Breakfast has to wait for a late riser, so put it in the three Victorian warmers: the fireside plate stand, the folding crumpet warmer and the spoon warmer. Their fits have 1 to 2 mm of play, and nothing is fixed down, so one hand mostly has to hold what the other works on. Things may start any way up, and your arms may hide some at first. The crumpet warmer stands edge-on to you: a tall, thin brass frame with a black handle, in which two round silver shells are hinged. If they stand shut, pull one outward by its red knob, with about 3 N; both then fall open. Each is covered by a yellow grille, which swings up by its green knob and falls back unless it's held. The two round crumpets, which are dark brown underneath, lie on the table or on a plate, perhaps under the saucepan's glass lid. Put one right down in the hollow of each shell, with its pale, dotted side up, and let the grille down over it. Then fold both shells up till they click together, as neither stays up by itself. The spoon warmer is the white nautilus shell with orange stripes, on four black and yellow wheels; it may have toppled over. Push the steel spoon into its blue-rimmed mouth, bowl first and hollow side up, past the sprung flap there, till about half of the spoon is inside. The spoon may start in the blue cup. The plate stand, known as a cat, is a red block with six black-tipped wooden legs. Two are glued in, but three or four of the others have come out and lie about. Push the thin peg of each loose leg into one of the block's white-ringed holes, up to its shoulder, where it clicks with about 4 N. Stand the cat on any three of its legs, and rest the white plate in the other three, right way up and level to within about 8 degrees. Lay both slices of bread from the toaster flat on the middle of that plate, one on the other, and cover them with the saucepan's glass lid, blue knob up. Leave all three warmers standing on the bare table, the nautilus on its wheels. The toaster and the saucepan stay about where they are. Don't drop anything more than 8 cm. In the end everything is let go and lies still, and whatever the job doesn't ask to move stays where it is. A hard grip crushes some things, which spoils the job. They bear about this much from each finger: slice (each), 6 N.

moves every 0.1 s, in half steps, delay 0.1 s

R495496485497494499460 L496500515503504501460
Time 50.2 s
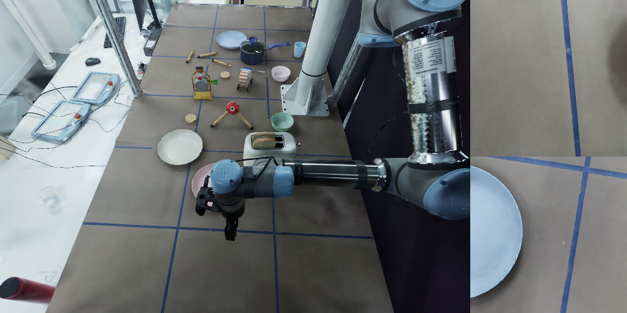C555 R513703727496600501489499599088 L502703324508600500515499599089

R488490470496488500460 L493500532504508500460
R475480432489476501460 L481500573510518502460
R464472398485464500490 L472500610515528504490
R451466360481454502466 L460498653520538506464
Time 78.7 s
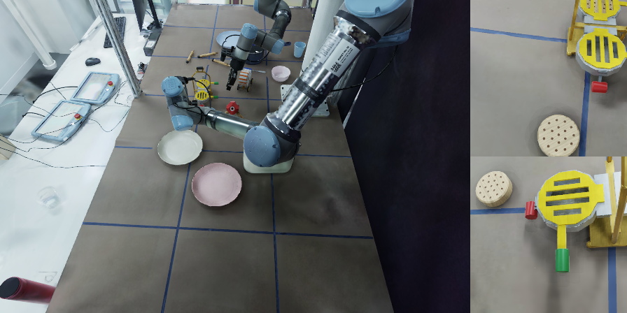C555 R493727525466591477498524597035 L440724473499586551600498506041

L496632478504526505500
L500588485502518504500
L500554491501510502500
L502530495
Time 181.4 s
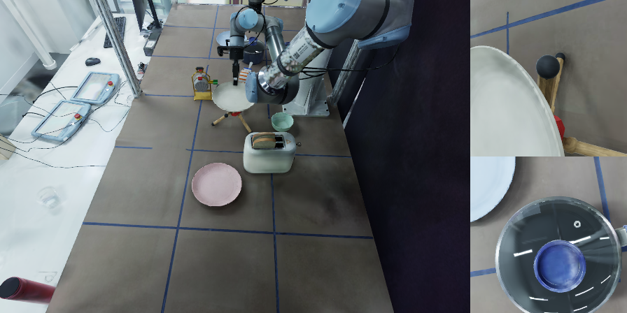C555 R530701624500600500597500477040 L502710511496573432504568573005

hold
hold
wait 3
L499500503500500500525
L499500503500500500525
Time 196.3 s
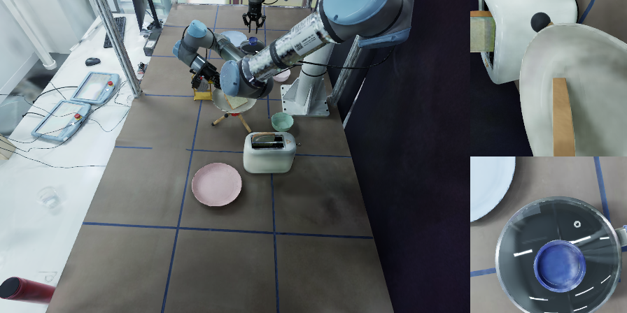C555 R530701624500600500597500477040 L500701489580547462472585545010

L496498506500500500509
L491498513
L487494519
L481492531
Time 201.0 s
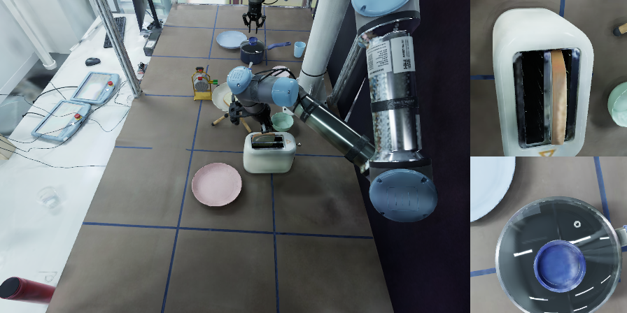C555 R530701624500600500597500477040 L535686415541588522497477597020

L471584518
L483572517
L495558513
L503548512
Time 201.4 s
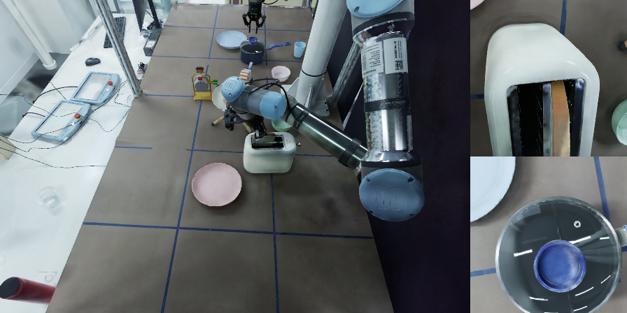C555 R530701624500600500597500477040 L531695418541588522497477597020

L509540509
L511534506
L513530505
L512526503
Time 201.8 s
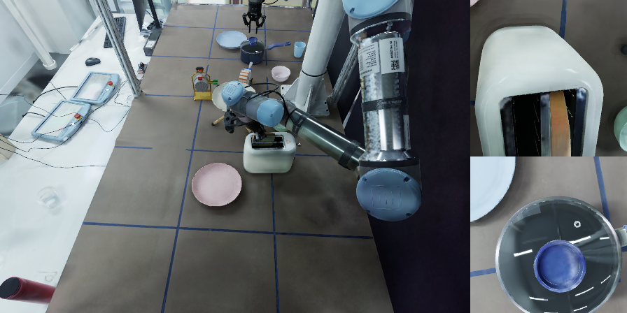C555 R530701624500600500597500477040 L532699419541588522497477597020

L512524503
L512524503
L510518502
L507514501
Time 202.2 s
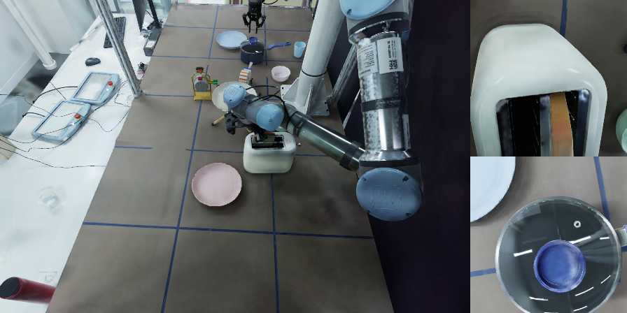C555 R530701624500600500597500477040 L533702420541588523497477597020

L504508500
L504506498
L503504497
L503504497
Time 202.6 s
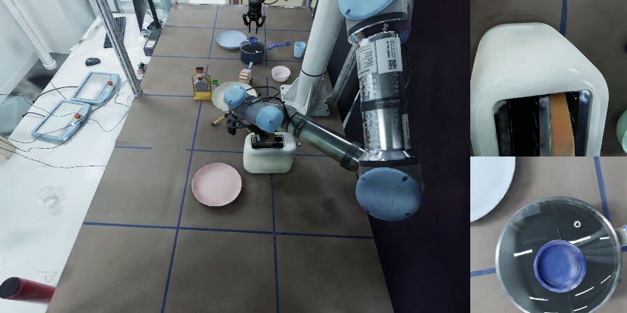C555 R530701624500600500597500477040 L534703420541588523497477597020

L503502497
hold
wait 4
L499500503500502500491
L500500504500502500491
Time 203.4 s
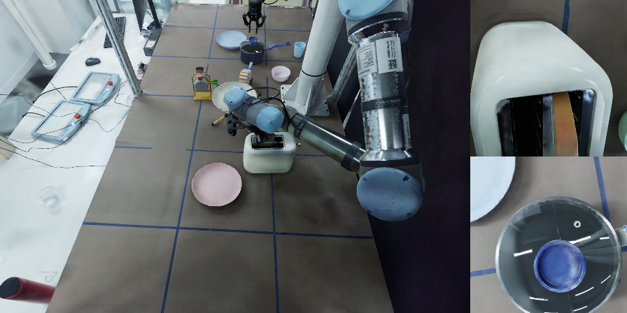C555 R530701624500600500597500477040 L534703419541588522497477597020

L500500504500502500491
L498498505
L499492503
L498486501
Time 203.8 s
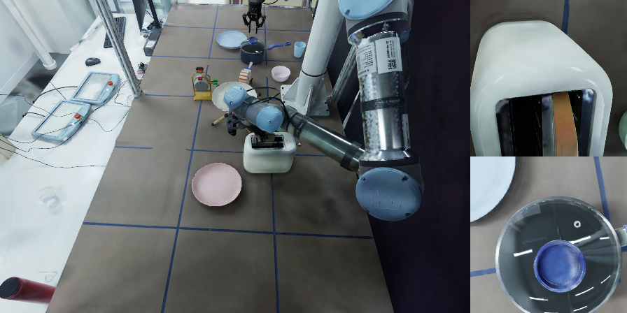C555 R530701624500600500597500477040 L534703419542588522497477597011

L499478498
L497472495
L498452490
L500434485
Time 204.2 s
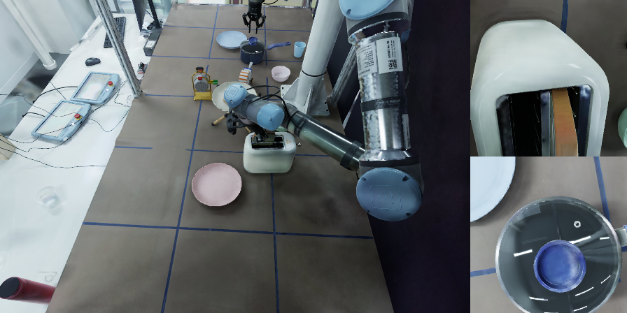C555 R530701624500600500597500477040 L534701419542588522498477597011

L500412480
L499396478
L483392517475490503500
L466390555452482507500
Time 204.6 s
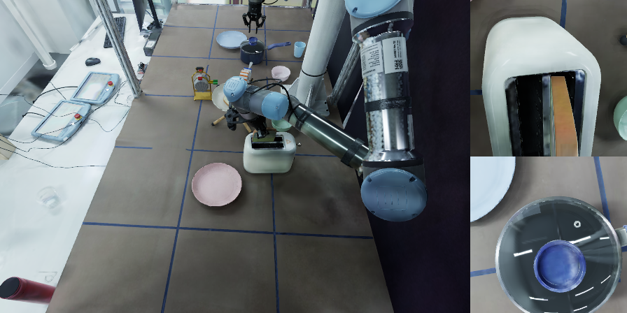C555 R530701624500600500597500477040 L534690417542588521497478597011

L446406602430474506500
L431418638416468504500
L423438663410468500500
L418452681410468495500
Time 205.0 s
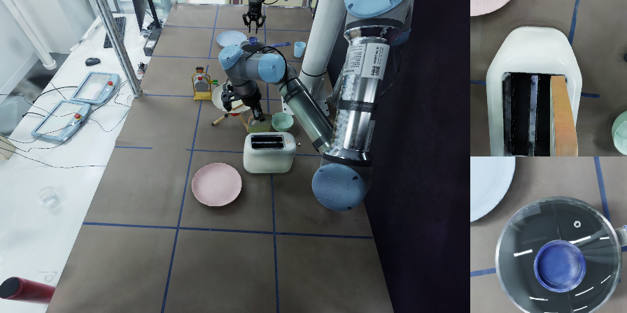C555 R530701624500600500597500477040 L526680430539592499487507599011

L416468691410468491500
L415480698412468486500
L414496701414468480500
L415510702416470475500
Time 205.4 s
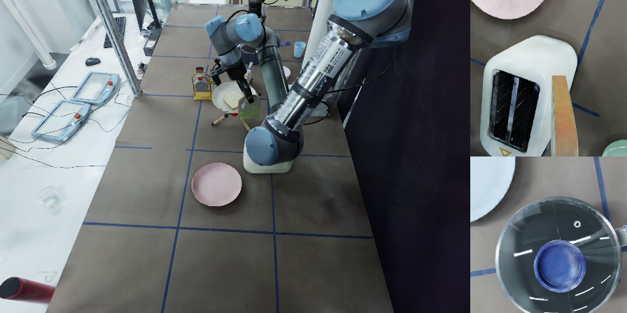C555 R530701624500600500597500477040 L515678452546584471475543587011

L420526694418470470500
L424540683420470466500
L435552660427472466500
L442560641432472463500
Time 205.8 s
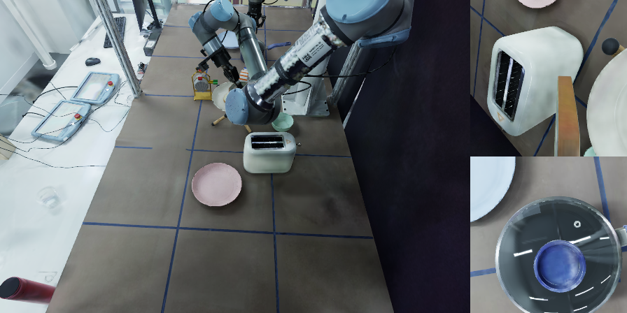C555 R530701624500600500597500477040 L505682475560564453473572564011

L457556608445478468500
L467552581457482474500
L482536552472488482500
L490524531482492489500
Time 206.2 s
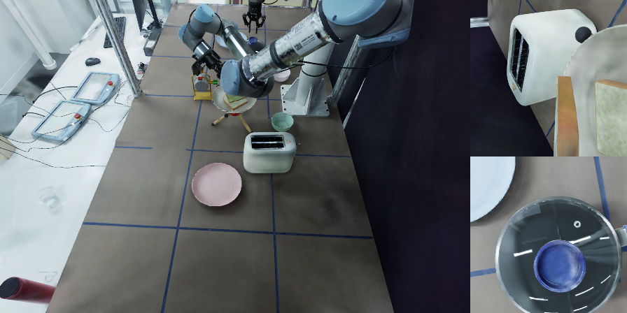C555 R530701624500600500597500477040 L500689487572544447479587544011

L494512516490496493500
L497506508495498498500
L498504505
hold
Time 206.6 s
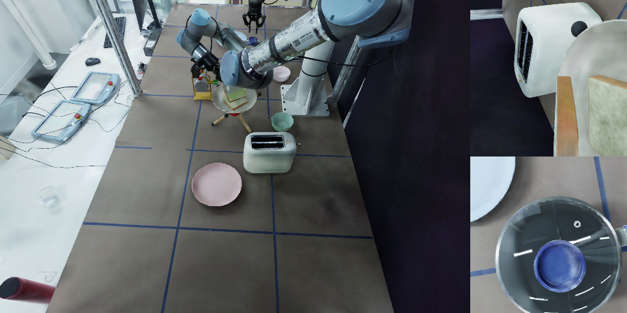C555 R530701624500600500597500477040 L499690489574540446480590540011

hold
hold
hold
hold
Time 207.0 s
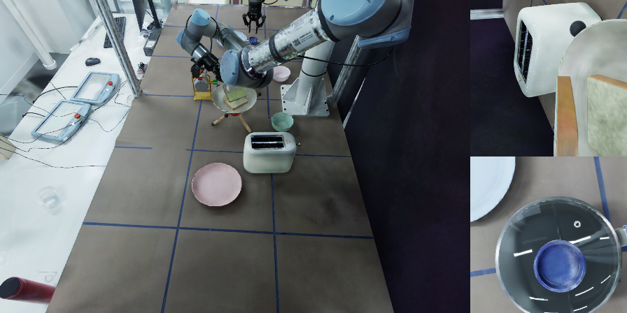C555 R530701624500600500597500477040 L499691490574540446480590540011

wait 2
L502510499501502497500
L502520499
L502532499502506495500
L504540498502506495500
L503540501500506496500
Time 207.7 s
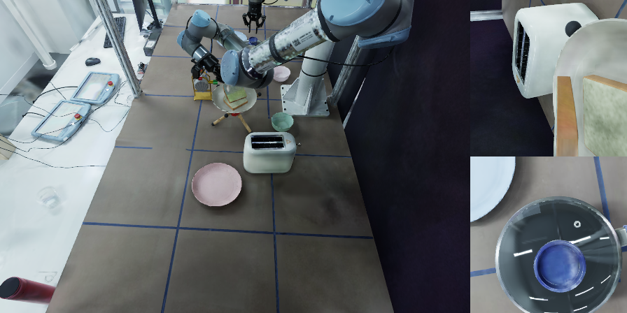C555 R530701624500600500597500477040 L500693490574540445482590540011

L503538501
L501534502
L500530500
L500520500
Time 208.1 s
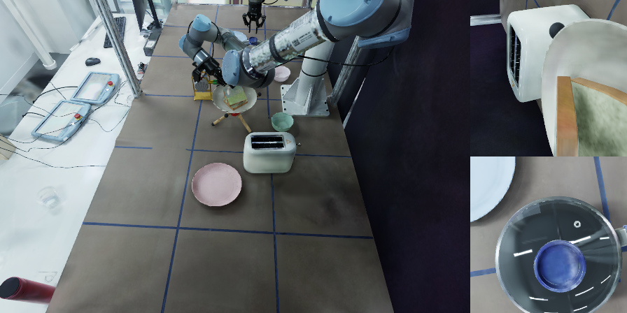C555 R530701624500600500597500477040 L500698490573539444483590541011

L500514500
L500508500
hold
hold
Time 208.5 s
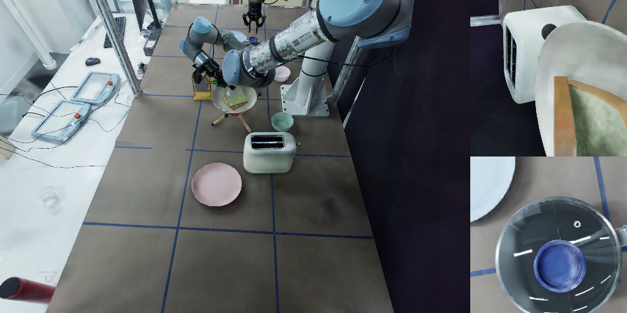C555 R530701624500600500597500477040 L500699490573539444484590541011

hold
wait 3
R502510508500500500540 L500500500502500499509
R503520516500500500540 L500500500502500499509
R505540531500500500540 L499498503502500499509
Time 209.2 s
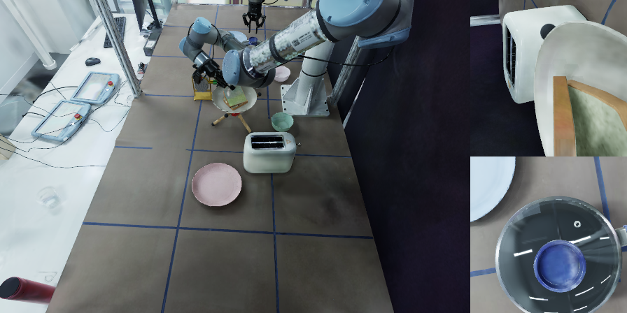C555 R530701624500600500597500478040 L500699490573539444484590541011

R507556543500500500540 L498498505500500500509
R508566551500500500527 L495496513
R509570553500500500513 L491496519
R508570547 L487494530
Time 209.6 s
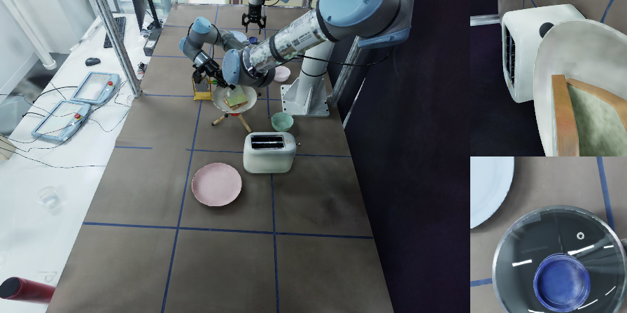C555 R530708629500600500597500478079 L500699491573539444484590541020

R508566541 L483494539
R505560531 L481492544
R503554521 L479492549
R501546513 L478472557
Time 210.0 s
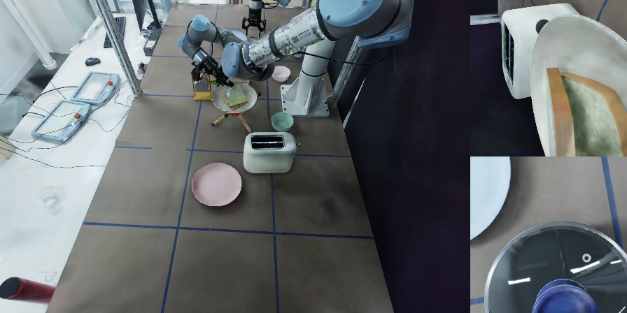C555 R531715633500600500597500478079 L498698495573539444484590541020

R502538508 L474452563
R502534504 L475432556511504499500
R502532504 L477416546520506500500
R501524502 L488430512542514500500
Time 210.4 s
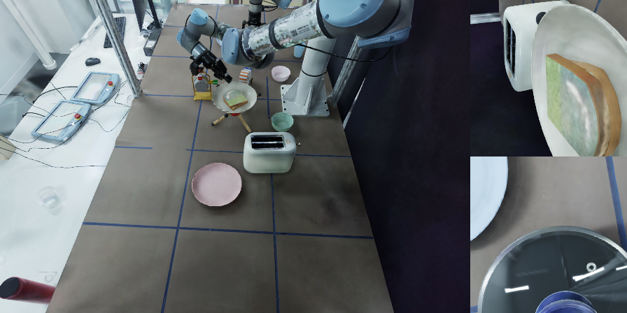C555 R531720634500600500597500478079 L495693503573540444484589543020

R501516502 L501448482563520502500
R501510502 L512468450582530502500
R500506500 L522484424595538505500
L529488410603548508500
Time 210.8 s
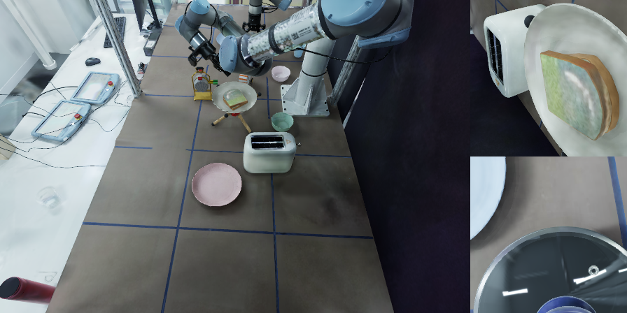C555 R531722634500600500597500478079 L495687501568554451489574566020

L532492402606556510500
L534492398608562514500
L534492398605568517500
L534490398603574523500
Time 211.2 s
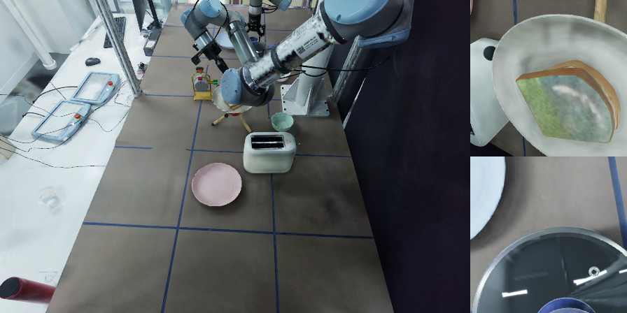C555 R531722634500600500597500478079 L499687490555576466506537593020

L535488400599578527500
L535488400595582533500
L533486401590584538500
L534486403584586543500
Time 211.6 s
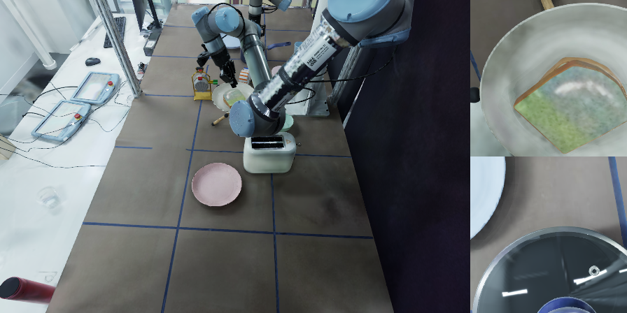C555 R531722634500600500597500478079 L502687479537592486535500594020

L534484403580588549500
L535484404574588554500
L535482404569588558500
L534482407563588564500
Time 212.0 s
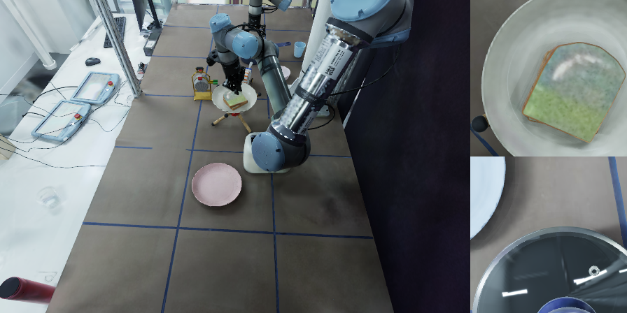C555 R531722634500600500597500478079 L506686467517598509568482571020

L533482410557586566500
L531482415551580567500
L531482420544574568500
L528484432537562560500
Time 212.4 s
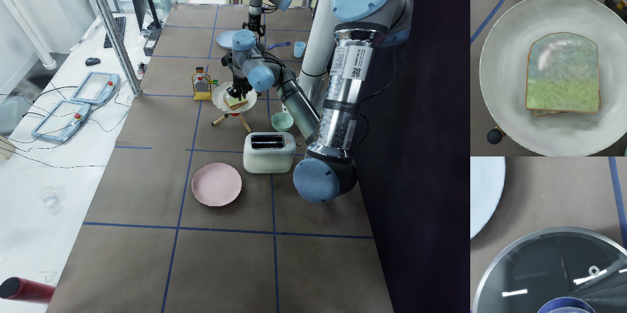C555 R531722634500600500597500478079 L509685457497595529591491539020

L524486443529552553500
L516488459519534537500
L512492473511522524500
L506496484506512513500
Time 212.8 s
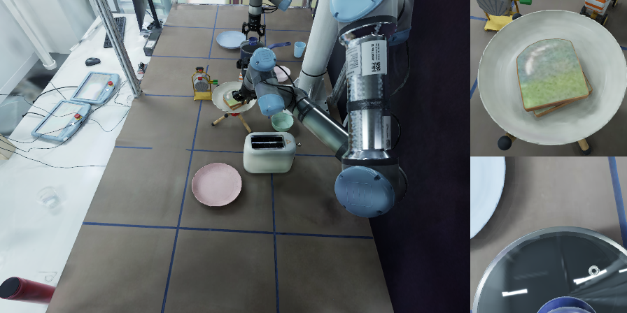C555 R531722634500600500597500478079 L512683451485589542598507520020

L502498490503504505500
L501500493
L500500496
L500502496
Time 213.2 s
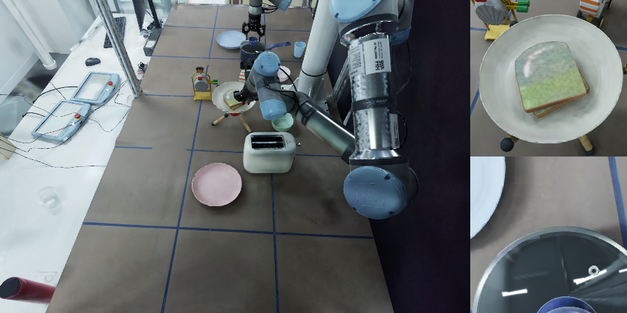C555 R531722634500600500597500478079 L512683450484588544598509518020

hold
hold
hold
hold
